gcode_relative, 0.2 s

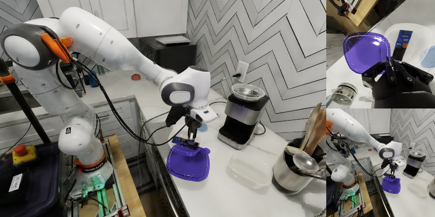R 416 -214 78, -6 -7 -100, 69 72 -9, 11. Camera 107 -560 593, 36 73 -58, 89 -46 -2

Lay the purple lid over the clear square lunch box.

G91 G1 X26.3 Y45.4 Z0.7 A0.6 B-0.3 C-1.6 S0.0
